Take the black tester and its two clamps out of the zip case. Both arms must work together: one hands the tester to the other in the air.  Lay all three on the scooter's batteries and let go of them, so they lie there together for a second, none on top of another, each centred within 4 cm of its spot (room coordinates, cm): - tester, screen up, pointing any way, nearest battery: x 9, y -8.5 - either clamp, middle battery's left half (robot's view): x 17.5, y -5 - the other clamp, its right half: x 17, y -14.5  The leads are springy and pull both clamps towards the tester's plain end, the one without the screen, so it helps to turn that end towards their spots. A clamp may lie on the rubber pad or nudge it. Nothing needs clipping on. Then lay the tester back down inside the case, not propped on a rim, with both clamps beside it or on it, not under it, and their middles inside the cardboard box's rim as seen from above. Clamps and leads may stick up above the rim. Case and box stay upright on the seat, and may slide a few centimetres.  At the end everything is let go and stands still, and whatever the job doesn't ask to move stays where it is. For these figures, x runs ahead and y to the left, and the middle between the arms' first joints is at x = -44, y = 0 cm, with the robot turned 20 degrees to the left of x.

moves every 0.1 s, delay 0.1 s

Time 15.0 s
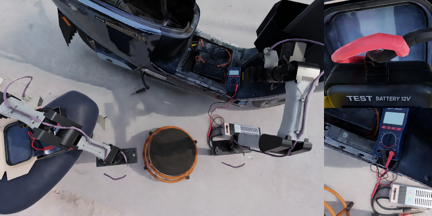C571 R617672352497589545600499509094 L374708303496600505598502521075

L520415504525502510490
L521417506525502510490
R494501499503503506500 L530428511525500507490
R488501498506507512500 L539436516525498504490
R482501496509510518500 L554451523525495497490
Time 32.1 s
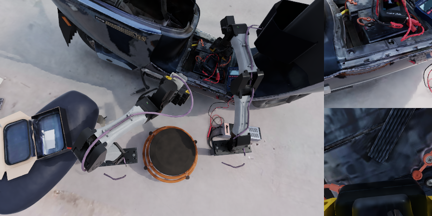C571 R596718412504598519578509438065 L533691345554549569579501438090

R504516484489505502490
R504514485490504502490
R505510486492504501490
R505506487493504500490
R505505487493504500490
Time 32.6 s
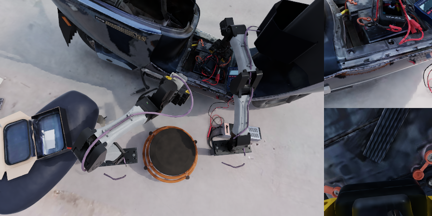C571 R596722411502599515577508437065 L533691345554549569579501438090

R505504487494503500490
R505503488494503500490
R505503489494503499490
R504501491496502499490
R502501495
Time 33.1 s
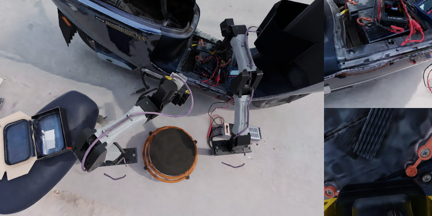C571 R597722409503599511575506434065 L533691345554549569579501438090

R500502497
R500501498
hold
hold
R500498500
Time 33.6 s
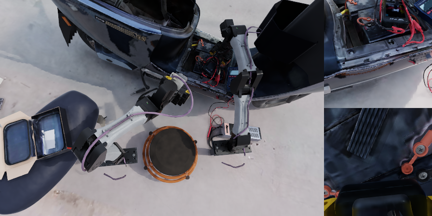C571 R597723408503600509575504434065 L533691345554549569579501438090

R500497501
R499496501
R500496501
R500496501
R500497501
R499497501
R500497501
R499497501
R500497501
R500497501
R500497501
R499503499500500500490
R498508498498500500490
R498514496
R497516496497500500490
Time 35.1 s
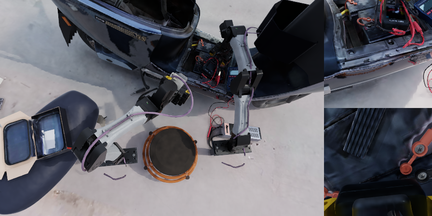C571 R597725407503600508575503434065 L533691345554549569579501438090

R497519496496500500490
R497514499
R497515499498500500490
R497514497
R497511498498500500490
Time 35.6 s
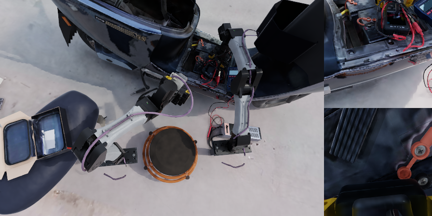C571 R597729406503600505575501434065 L533691345554549569579501438090

R497513497497500500490
R496515496496500500490
R496517495496500500490
R496517495496500500490
R497517495496500500490
R497513497497501500490
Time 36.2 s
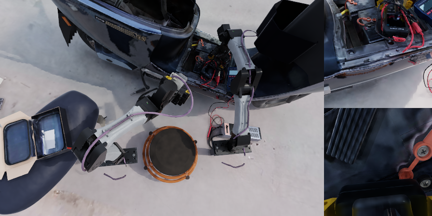C571 R597731406504600504575500434065 L533691345554549569579501438090

R497511497497501500490
R497511497497501500490
R498511497497500500490
R498511497497500500490
R498511497497500500490
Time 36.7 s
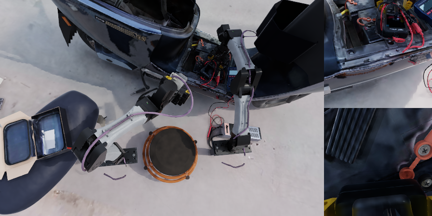C571 R597731406504600504575500434065 L533691345554549569579501438090

R499510497
R499510498
R500508498
R500505499
hold
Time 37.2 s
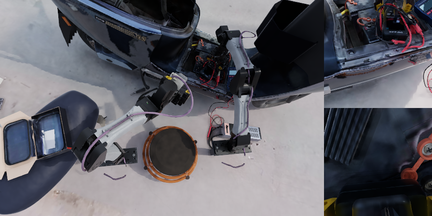C571 R596733405503600502575499434065 L533691345554549569579501438090

hold
hold
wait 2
R501501500500500500516
R501501499500500500516
R501501500500500500513
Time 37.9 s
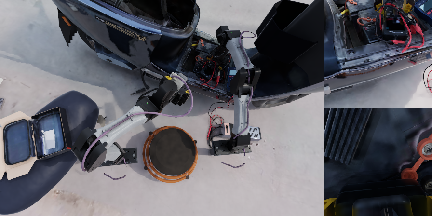C571 R596734405503600501575498434079 L533691345554549569579501438090

hold
R500496503
R500496503
R501496503
R501496502
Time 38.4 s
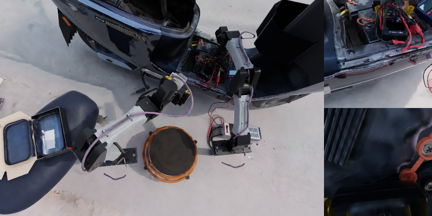C571 R596735405503600501575498434080 L533691345554549569579501438090

R500496502
R500497501
R500497501
R500497501
R500497501
R500497500
R501497500
R500497500
R500497500
R500497500
R501497500
R500497500
R500497500
R500497500
R501497500
R500497500
R500498500
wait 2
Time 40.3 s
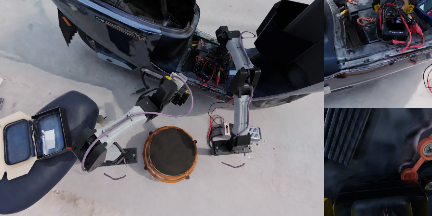C571 R596734405503600502575499434080 L533691345554549569579501438090

hold
R500487500501500500500
R500474500503500500500
R500462499506500500500
R500457497506499500500
R498459489505496496460
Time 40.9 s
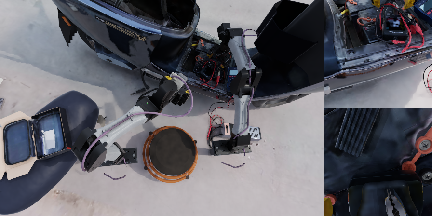C571 R596725406502600508575504434080 L533691345554549569579501438090

R495465484504493493460
R492473476505488490473
R490479472507485487493
R490480475512484486500
R490478484518483487500
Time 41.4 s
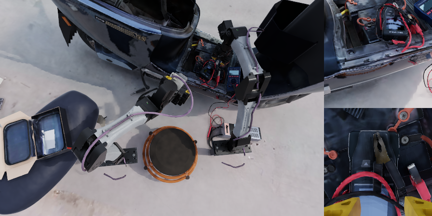C571 R592711394510598515583499444034 L533691345554549569579501438090

R490477490521483487500
R491477492522483487500
R494485501516489490500
R498494508511494493500
R501502514506498496500
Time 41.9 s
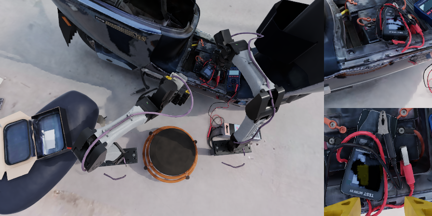C571 R587701386516591538592500461034 L533691345554549569579501438090

R503509511502499496500
R502509508500499497500
R502509506
R502509505
R502510504
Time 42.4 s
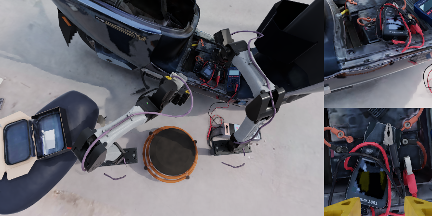C571 R588700388517590541592500462034 L533691345554549569579501438090

R501510502
R501508501
R501504500
hold
hold
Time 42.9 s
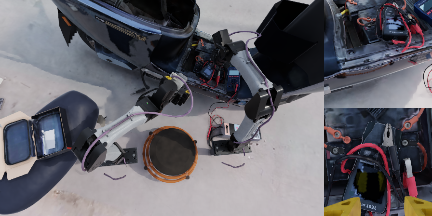C571 R588703389518590539592498462034 L533691345554549569579501438090

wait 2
R505510508494500503500
R511520517488500505500
R510521518487500506500
R509525517485499508500
R506524513483497510500
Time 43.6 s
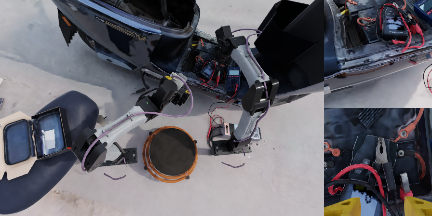C571 R594711396517594529591496459034 L533691345554549569579501438090

R502517511485497509500
R505521511483498510500
R505523507481498510500
R503519505483497509500
R502522497486497508500
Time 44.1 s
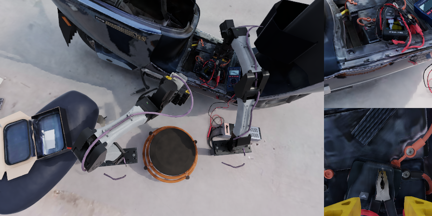C571 R599720408508598516591499459034 L533691345554549569579501438090

R499519488489497507500
R495512488493498506500
R494511492494498505500
R494508496496499504500
R494509498496499503500
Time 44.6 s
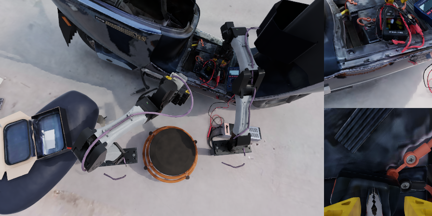C571 R600726406505600506592498461034 L533691345554549569579501438090

R495508497496499503500
R495508497496499503500
R495507495497499503500
R495507495498500503500
R495510495498500503500
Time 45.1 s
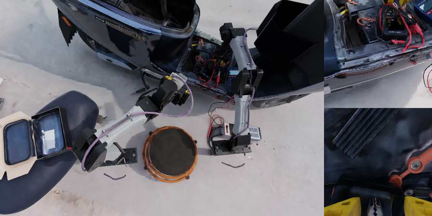C571 R599730406505600505592497461034 L533691345554549569579501438090

R495505495498500503500
R496505494497500503500
R496505494497500503500
R496505494496500502500
R496505494496500502500
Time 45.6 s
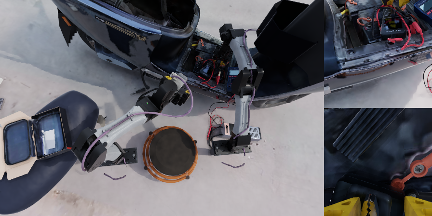C571 R599730407505600506592498461034 L533691345554549569579501438090

R496505493496500502500
R496505493496500502500
R497505494496500502500
R497505494496500502500
R497504494497500501500
R497504494497500501500
R498504494497500501495
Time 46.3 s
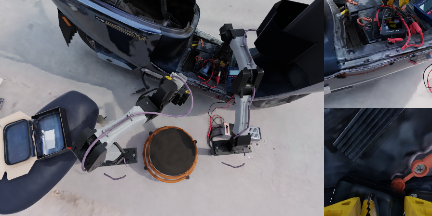C571 R599730407504600506592499461034 L533691345554549569579501438090

R498504494497500501495
R498504495497500501490
R498504495497500500490
R498505496498500500490
R500505497498500500490
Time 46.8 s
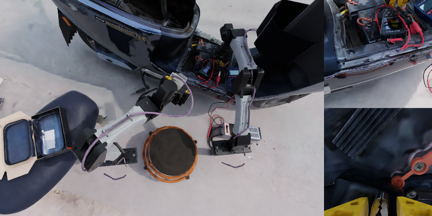C571 R599730406502600505592500461019 L533691345554549569579501438090

R502505497498500499490
R502505496498500498492
R502505496498500498493
R502505496498500498493
R502505496498500498495
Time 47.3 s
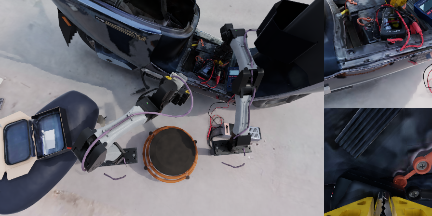C571 R599730406501600505592501461013 L533691345554549569579501438090

R502505496498500498495
R502505497498500498505
R502505496
R502505497
R502505497
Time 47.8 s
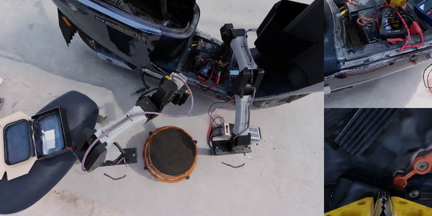C571 R599730406501600505592501461013 L533691345554549569579501438090

R502505496
R502505496
R502505496
R502505497
R500498499499498498500
R498492502500496498500
R492492512505489497500
R485493522509483497500
R479494532514478497500
R476494540518475497500
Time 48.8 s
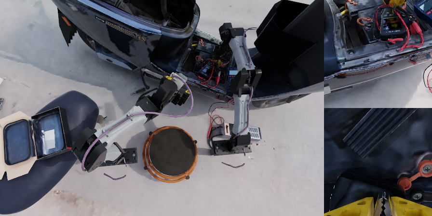C571 R596730409501600506596500471013 L533691345554549569579501438090

R476493543522475498500
R477492547525475498500
R475493551527475499500
R472493556527474499500
R474496551524478499500
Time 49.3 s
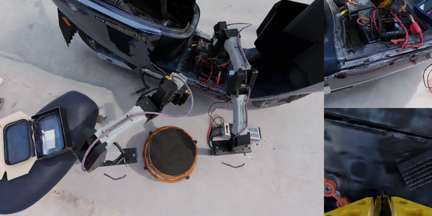C571 R589731418499598521600501500013 L533691345554549569579501438090

R478500543521482500500
R486505533514488500500
R491510525508493500500
R495508518506496499500
R497507512504498499500
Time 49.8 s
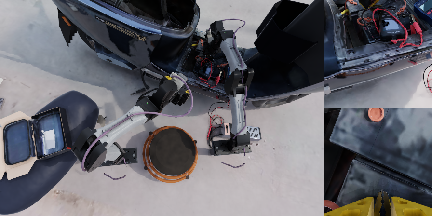C571 R584733427494594532599501515013 L533691345554549569579501438090

R498505507503499499500
R498504507503499499500
R498504507503499499500
R499504507503499499500
R499504507503499499500
R498504507503499499500
R498504507503499499521
R498504507503499499521
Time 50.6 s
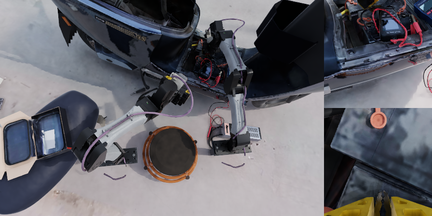C571 R584734427494595532599501515020 L533691345554549569579501438090

R498502508504499499513
R498490511506499500500
R500500500500500500500
R500500500
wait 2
R500485502504500501500
R500471503507500501500
R500457503509500502500
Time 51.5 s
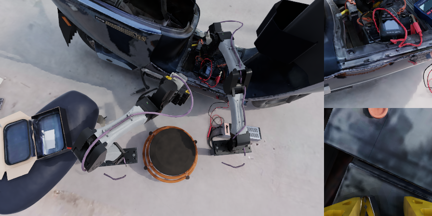C571 R584737425495595530599501516033 L533691345554549569579501438090

R500443505512500502500
R501433500511504501500
R502423493509507500500
R502428496510507500500
R504430489510511500500
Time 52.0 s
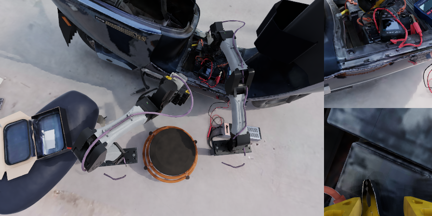C571 R584731421495596526599502513033 L533691345554549569579501438090

R505436478509515498500
R505440476509515498500
R505438479513517498500
R505441478514519497500
R507447479514519497500
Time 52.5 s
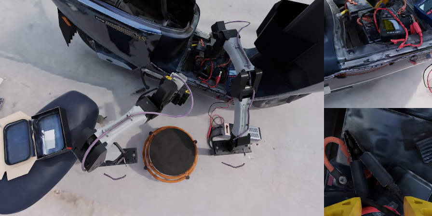C571 R586722406502598520600498498033 L533691345554549569579501438090

R507446480516520497500
R507446482518520498500
R508448483518519498500
R506452494518515499500
R506455498518514499500
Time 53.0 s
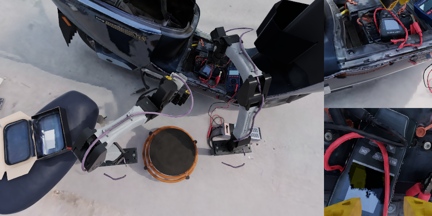C571 R587715393511597521598493480033 L533691345554549569579501438090

R506459499517513499500
R506461496516512499500
R505460497516510499500
R505460500516509499500
R505461501516508499500
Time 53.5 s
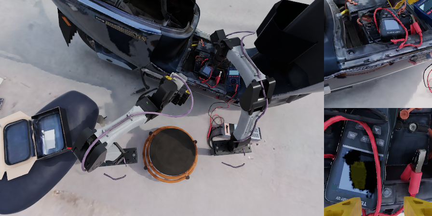C571 R588713388515596522595492470033 L533691345554549569579501438090

R505463502515507499500
R505464501514507499500
R505464501514507499500
R505465501514506499500
R505466503514505500500
